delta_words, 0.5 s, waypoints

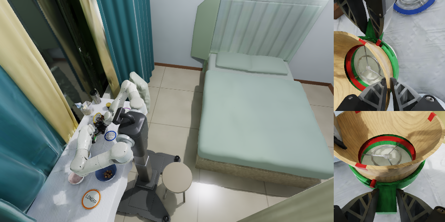R -668 1448 891, -66 68 -32, -44 0 90, 24. L -696 1405 807, -25 94 23, 64 34 -69, 3. Camera 1519, 0 78 63, 100 0 0

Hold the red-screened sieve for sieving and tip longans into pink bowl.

R right 0 tipaway 0 close 24 L left 1 down 9 near 1 tipnear 1 cw 1 tipright 1 close 3
